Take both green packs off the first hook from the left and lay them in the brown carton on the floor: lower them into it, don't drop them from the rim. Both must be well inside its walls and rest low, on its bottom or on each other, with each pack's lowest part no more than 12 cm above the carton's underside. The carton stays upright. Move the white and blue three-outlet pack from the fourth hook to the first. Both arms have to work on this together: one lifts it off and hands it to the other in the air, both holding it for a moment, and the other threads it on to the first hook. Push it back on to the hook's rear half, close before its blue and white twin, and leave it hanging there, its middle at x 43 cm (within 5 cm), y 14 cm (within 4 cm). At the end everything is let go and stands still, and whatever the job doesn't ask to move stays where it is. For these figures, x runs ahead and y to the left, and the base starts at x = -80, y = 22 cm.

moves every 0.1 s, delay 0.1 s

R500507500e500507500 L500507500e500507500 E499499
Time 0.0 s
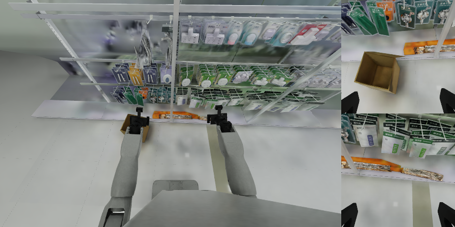C557 R584681362507562578599488500089e576652211 L442685360491564576599514499089e451652209 E500558

R500514500e499514500 L500513501e501514501
R500520500e499520500 L500519501e501520501
R500522500e499522500 L500521500e500522500
R500522499e500522500 L500522500e500522500
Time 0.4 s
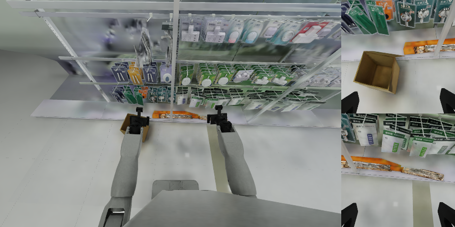C557 R581680363508562578599488499089e573650212 L439684360491564576599514499089e448650210 E500558

R500522499e500522499 L500522500e500522500
R500522500e500522500 L500522501e500522501
R500522500e500522500 L500522501e500522501
R500522500e500522500 L500521501e500522500
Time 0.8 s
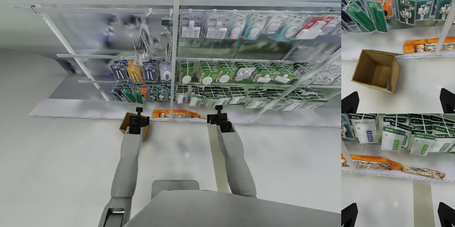C557 R586680362508562578599488499089e577650211 L444684360492564576599514499089e452650210 E500558

R500522500e500522500 L500522500e500522500
R500522500e500522500 L500522500e501522500
R500522500e500522500 L500522500e501522500
R500523500e500522500 L501522500e500522500
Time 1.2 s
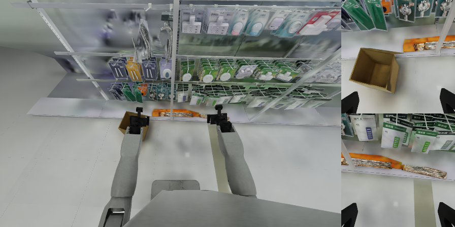C557 R583681362507562578599488500089e576651211 L441685359491564576599514500089e451651208 E500558

R500522500e500522500 L501522500e500522500
R500522500e500522500 L499521501e500522501
R500522500e500522500 L499521501e500522501
R500522500e500522500 L500522501e500522501
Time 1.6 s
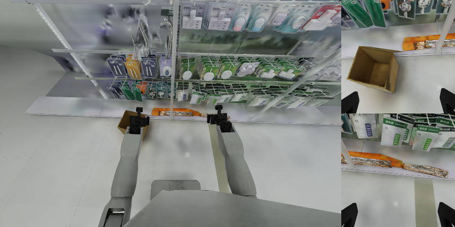C558 R584682360508562578599488500089e575652209 L442687358491564576599514499089e450652207 E500558

R500522500e500522500 L500522500e500522500
R500522500e500522500 L500522500e501522500
R500522500e500522500 L500522500e501522500
R500523500e500523500 L501522500e500523500
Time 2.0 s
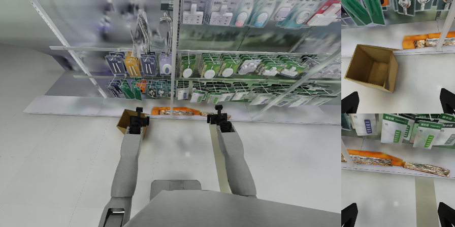C558 R584682360508562578599488499089e575653209 L442687359492564576599514499089e450653208 E500558

R501522500e500523500 L501522500e500523500
R500522500e500522500 L500522501e500522501
R500522500e500522500 L500522501e500522501
R500522500e500522500 L500522500e500522500
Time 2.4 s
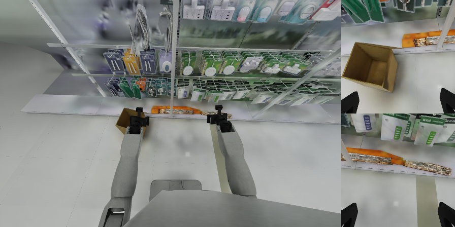C558 R588681360507562578599488500089e581651209 L446685357491564576599514500089e456651206 E500558

R500522500e500522500 L499522500e501522500
R500522500e500522500 L500522501e501522501
R500522500e500522500 L501521501e500522501
R500522500e500522500 L500522500e500522500
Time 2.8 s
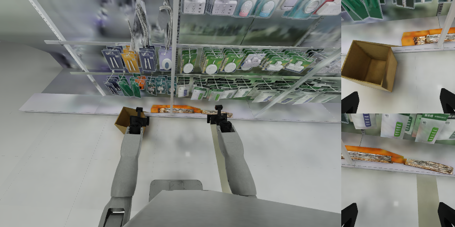C558 R584682358508562578599488499089e575652207 L442687356492564576599514499089e450652206 E500558

R500523500e500522500 L499522500e500522500
R500523500e500522500 L500522500e500522500
R500522500e500522500 L500522501e500522501
R500522500e500522500 L500522500e501522501
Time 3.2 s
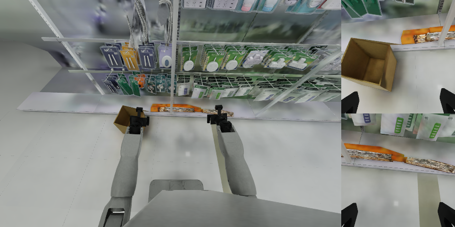C558 R587682360508562578599488499089e578653210 L445687359492564576599514499089e452653209 E500558

R500522500e500522500 L500522500e501522500
R500522500e500522500 L501522500e500523500
R500522500e500523500 L500521501e500523501
R500522500e500522500 L500522501e500522501
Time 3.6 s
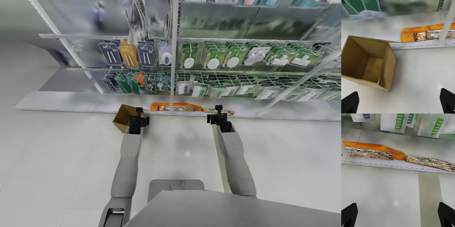C557 R581685360507562578599488500089e573655209 L439689357491564576599514500089e448655206 E500558

R500522500e500522500 L500522501e500522500
R500521500e500522500 L500522500e500522500
R500522500e500522500 L500522500e500522500
R500523500e500522500 L500522500e500522500
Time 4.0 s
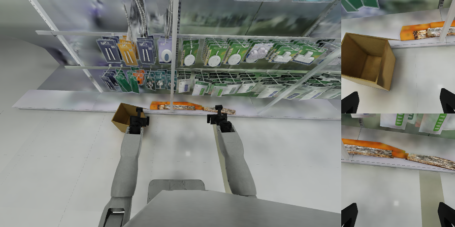C558 R583682364507562578599488500089e575652213 L441687361491564576599514500089e450652211 E500558

R500522500e500522500 L499522500e501522500
R500522500e500522500 L499522500e501522500
R499522500e500522500 L501522501e500522501
R500522501e500522500 L501521501e500522501
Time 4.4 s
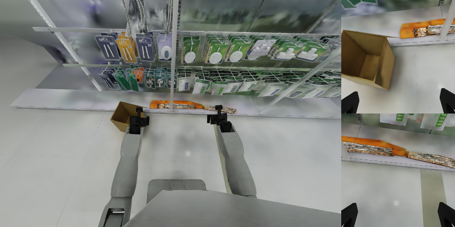C558 R584682359508562578599488499089e574652208 L441686357492564576599514499089e449652207 E500558

R500522501e500522500 L500521501e500523501
R500522500e500523500 L500522500e500523500
R500522500e500522500 L499522500e500522500
R500522500e500522500 L500522500e501522500
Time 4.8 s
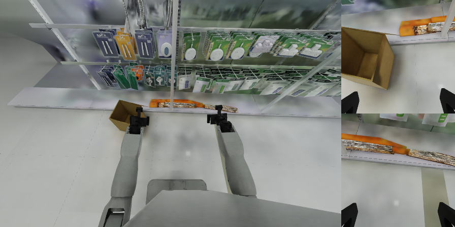C558 R583683359508562578599488498089e573653208 L440687358492564576599514498089e447653208 E500558

R500522500e500522500 L500522500e501522501
R500522500e500522500 L500522501e500522501
R500522500e500522500 L500522501e500522501
R500522500e500522500 L500522500e500522500
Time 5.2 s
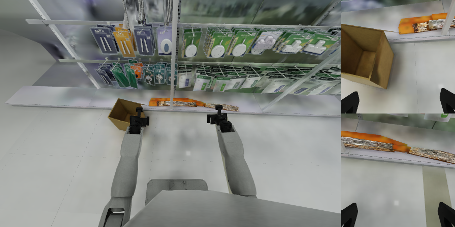C558 R587680362508562578599488499089e578651211 L445685360492564576599514499089e453651210 E500558

R500522500e500522500 L500522500e500522500
R500522500e500522500 L500522500e500522500
R500516500e500516500 L500516501e500516501
R500510500e500510500 L500510501e501511501
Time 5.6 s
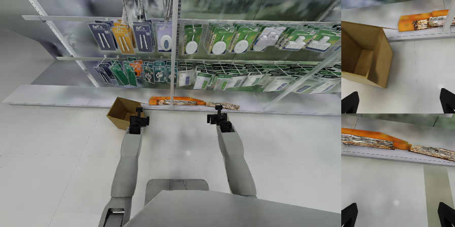C558 R588679365507562578599488500089e580649214 L445684362491564576599514500089e455649212 E500558

R500505500e500506500 L500505500e500506500
R500504500e500506500 L501503500e500506500
R500505500e500506500 L500503500e500506500
R500505500e500506500 L500505501e500506501
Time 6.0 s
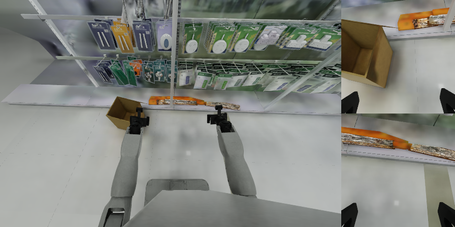C557 R591680367507562578599488500089e583650215 L449685364491564576599514499089e457650214 E500558

R500504500e500505500 L500504501e500505501
R500504500e500505500 L500503500e500505500
R500504500e500506500 L500504500e500506500
R500505500e500507500 L500504500e500507500
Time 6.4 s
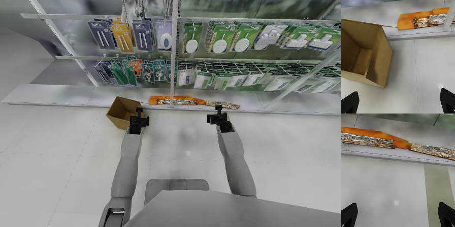C557 R582682360507562578599488500089e574652209 L439687357491564576599514500089e449652207 E500558

R500505500e500506500 L500504500e500506500
R500504500e500505500 L501503501e500505500
R499504500e500505500 L501503501e500505501
R499504499e500506500 L500503500e500506500
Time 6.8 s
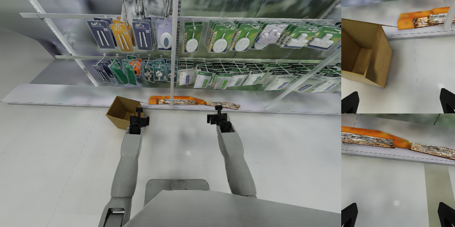C557 R582682360507562578599488500089e574653209 L439687357491564576599514500089e449653207 E500558

R500505499e500507500 L499504500e500507500
R500504500e500505500 L500504500e500505500
Re500503500 Le500503501
Re500502500 Le500502501
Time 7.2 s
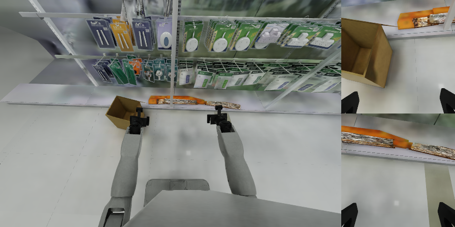C557 R586682363507562578599488500089e579652212 L444687360491564576599514500089e453652209 E500558

Re500502500 Le500502501
Re500502500 Le500502501
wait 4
R500508500e500508500 L500508501e500508501
R500515500e500515500 L500515500e500515500
R500521500e500520500 L500520500e500520500
R500522500e500522500 L500522500e500522500
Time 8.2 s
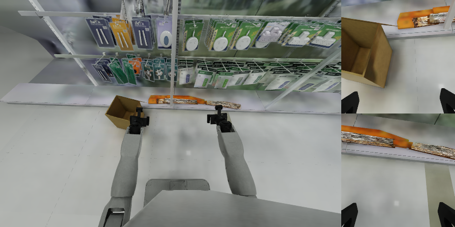C557 R586683363507561579599488500089e579653212 L444687360491564576599514500089e453653209 E500558

R500522500e500522500 L499522500e500522500
R500523500e500522500 L500523500e500522500
R500523500e500522500 L500523500e500522500
R500522500e500522500 L500523500e500522500
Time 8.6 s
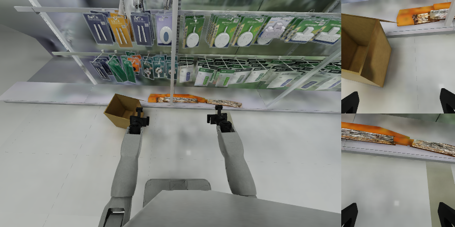C557 R586684360508561579599488499089e576654209 L444688359492564576599514499089e451654208 E500558

R500522500e500522500 L500523499e500522500
R500523500e500522500 L500523500e500522500
R500522500e500522500 L500522500e500522500
R500523499e500522500 L501522500e500522500
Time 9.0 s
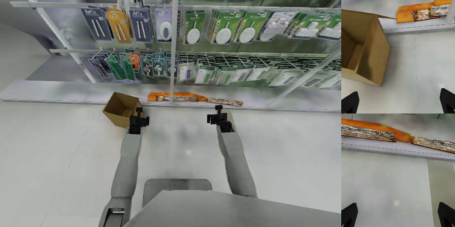C557 R589679366507561579599488500089e582649215 L447683363491564576599514500089e457649213 E500558

R500522500e500522500 L501523500e500522500
R500516500e500516500 L500517500e500516500
R500510500e500510500 L500510500e500510500
R500506500e500506500 L500506500e500506500
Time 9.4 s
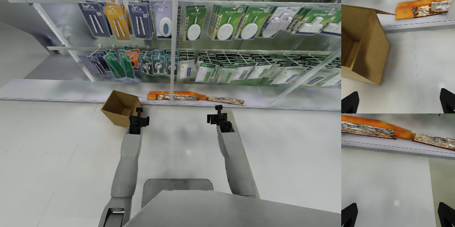C557 R586682363507561579599488500089e578653212 L444687361491564576599514500089e453653210 E500558

R500505500e500506500 L500504500e500506500
R500505500e500506500 L500504500e500506500
R500505500e500506500 L500505500e500506500
R500504500e500505500 L500505500e499505500
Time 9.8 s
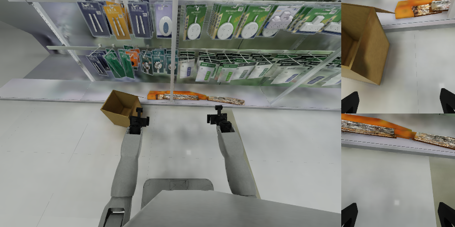C557 R587681362508562578599488499089e577651211 L444686360492564576599514498089e452651210 E500558

R500504500e500505500 L500504500e499505500
R500504500e500506500 L500504500e500506500
R500505500e500507500 L500504500e500507500
R500505500e500506500 L500505500e500506500
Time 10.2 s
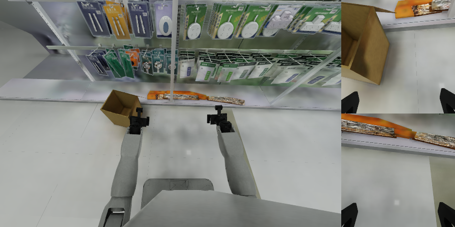C557 R587681362508562578599488499089e577651211 L444686360492564576599514498089e452651210 E500558

R500504500e500505500 L500504500e500505500
R500504500e500505500 L500504500e500505500
R500504500e500506500 L500504500e500506500
R500504500e500507500 L500504500e500507500
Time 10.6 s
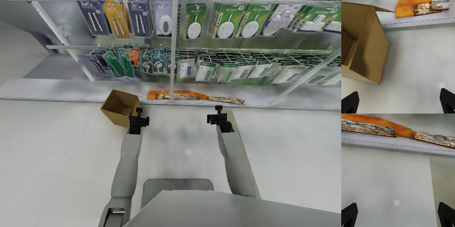C557 R587679363508562578599488499089e577649212 L445684362492564576599514498089e452649211 E500558

R500505500e500506500 L500505500e500506500
R500504500e500505500 L500504500e500505500
R500504500e500505500 L500504500e500505500
R500504500e500506500 L501504500e500506500
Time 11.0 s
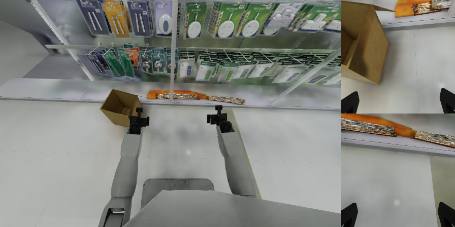C557 R587679363508562578599488499089e577649212 L445684362492564576599514498089e452649211 E500558

R500503500e500506500 L501503500e499506500
R499503500e500504500 L500503500e499504500
Re500502500 Le500502500
Re500501500 Le500501500
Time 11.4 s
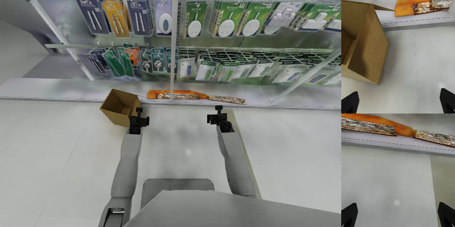C558 R585681362507562578599488500089e578651211 L443686360491564576599514499089e452651209 E500558

Re500501500 Le500501500
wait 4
R514481497502497494500 L515483499505501508500
R528462494504494487500 L529465498511502517500
R541447492507493482500 L544452498515504521500
R548447491507494480500 L545455495514504521500
R543448490506492481500 L541454495514503521500
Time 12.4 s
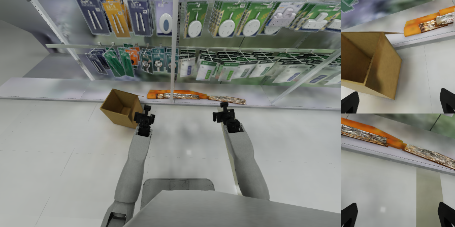C558 R594665361511554583596472506089e591649208 L455670360479548585592538501089e453651206 E500558

R541448490506492482500 L540452497514503521500
R543444490506492481500 L539450498515503522500
R544442490507491479500 L538451498515503523500
R543441490507491479500e562467486 L538449499515503523500e499501509
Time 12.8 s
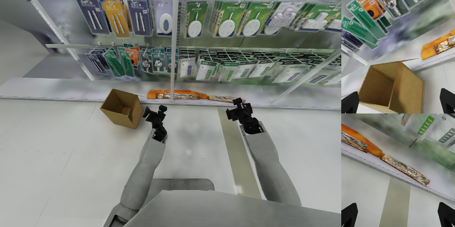C558 R610645357514545588586451511089e612642203 L472652357472522593576565508089e454651204 E500558

R544439489507490478500e561463485 L538448500515503522500e500501513
R545439489507491478500e559459484 L539450499515502522500
R543439490507490478500e555456484 L541450499515503522500
R541441489506490479500e550455483 L540449499515503523500
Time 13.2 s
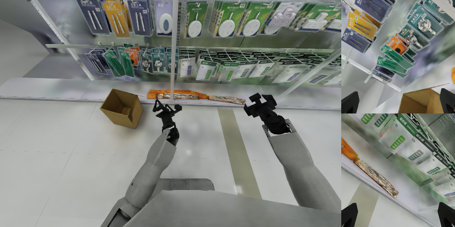C558 R626623354514532594569429514089e633629198 L490631356474492596552583521089e452651209 E500558

R540443489506491479500e544456483 L536449500515503523500e497500524
R537448490505492480500 L536449501516503523500e502500524
R533454491504491482500 L539451499515502521500
R533455491504491482500 L543455498513503520500
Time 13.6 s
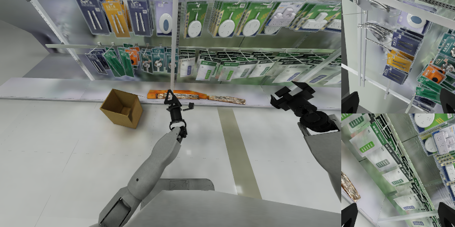C558 R643597351510519598545411513089e649613192 L505609355484464592523589539089e450651219 E500558

R535455491505492482500 L539453499514503521500e499497529
R538456491505493482500 L523463502511501516500e509500515
R538455492505493483500 L514476502507500510500
R533461493504494485500 L512493500502502504500
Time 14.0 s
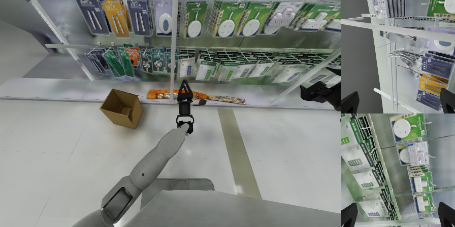C558 R657575347502508600520402508089e655603188 L517592354498446584502584554089e450649229 E500558

R529466494503495487500 L507498499e519505488
R521476496502496490500 Le526506481
R517484498501497493500 L500504500
R509493499500498496500 L507505497
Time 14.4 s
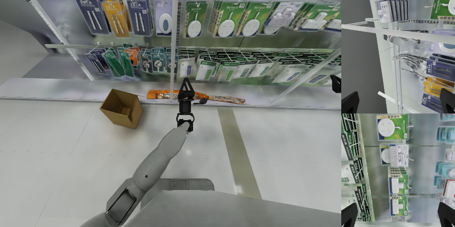C558 R667561344496503600503400503089e659598188 L519590355500445583500583555089e455650227 E500558

R504501500 L503502499e506502495
R501504500 L498501501e507502495
R501503500 L498501501
R501503500 L502501499
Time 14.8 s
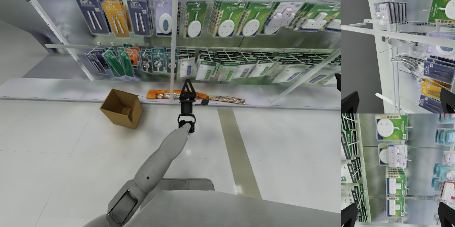C558 R668560344495503600500400503089e659597189 L520591354501445584501584555089e456650225 E500558

R501503500
hold
B505500500
B510500499
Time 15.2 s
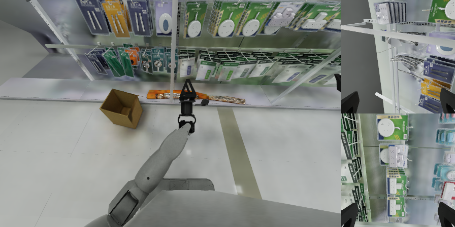C558 R669560344495503600500400503089e659597189 L520591354501445584501584555089e457651225 E500558

B515499499
B518499499
B520499499
B520499498
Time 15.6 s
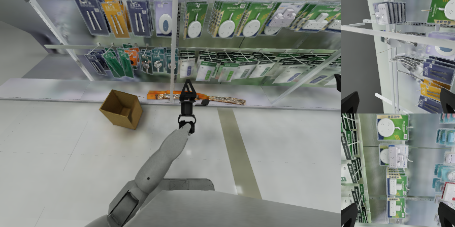C557 R668557348495504600500400504089e659594192 L519588357501446584501584554089e456648228 E500558

B520499498
B520499498
B520499498
B520499498
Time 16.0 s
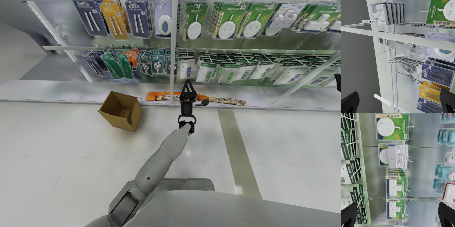C557 R669559345495504600500400504089e659595190 L521590356501446584501584554089e457649227 E500558

B520498498
B520498498
B520498499
B520498499
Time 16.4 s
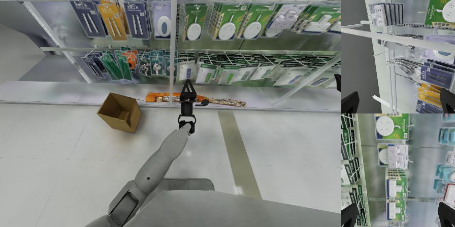C557 R667564347495504600500400504089e658601192 L519595357501446584501584554089e455655227 E500558

B520498498
B520498498
B519498498
B519498498
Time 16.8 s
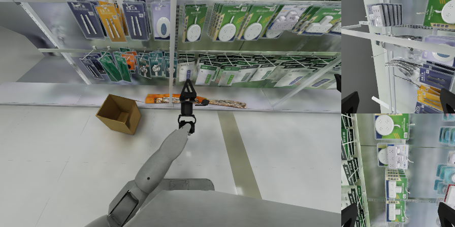C558 R666558343495504600500400504089e656595187 L517589353501446584501584554089e454648223 E500558

B519498498
B520498498
B520498498
B520498498
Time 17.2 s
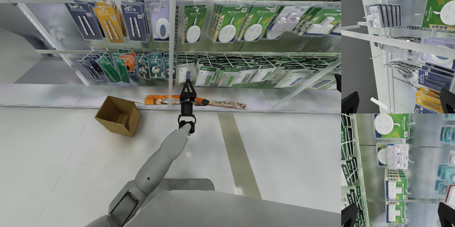C557 R669561345495504600500400504089e659597190 L520592356501446584501584554089e457651226 E500558

B520499499
B520499499
B520499498
B520498498
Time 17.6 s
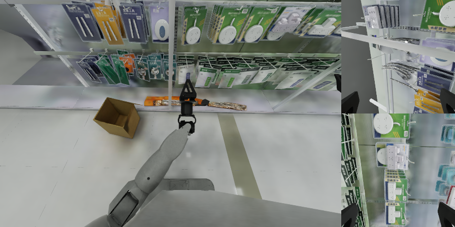C558 R667559340495504600500400504089e658596185 L519590350501446584501584554089e455649221 E500558

B520498498
B520498498
B520498498
B520498498
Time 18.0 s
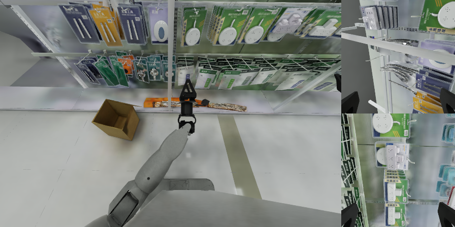C558 R663564346494504600500400504089e655600190 L514595354500446584501584554089e452654225 E500558

B520498498
B520498498
B520498499
B520498499
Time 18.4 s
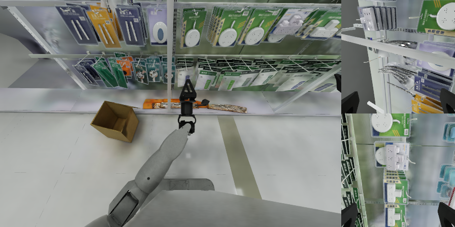C557 R670561345494504600500400504089e661597189 L522592354501446584501584554089e459651224 E500558

B520498498
B519498498
B519498498
B519498498
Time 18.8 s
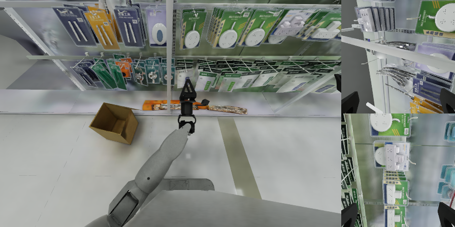C557 R670560344495504600500400504089e660597188 L521591353501446584501584554089e458651224 E500558

B520499498
B520499498
B520499498
B520498498
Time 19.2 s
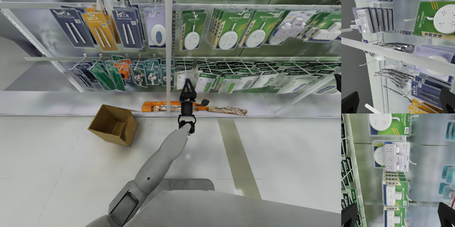C557 R673562343494504600500400504089e664598187 L525593351500446584501584554089e462652222 E500558

B520498499
B520498499
B520498498
B520498498
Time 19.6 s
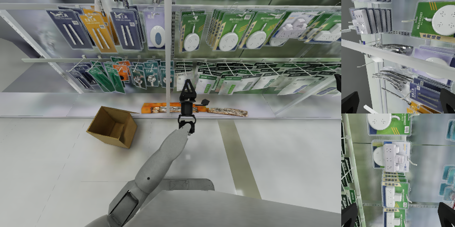C558 R667557342494504600500400504089e659593186 L519588350500446584501584554089e457647220 E500558

B520498498
B520498498
B520498498
B520498498
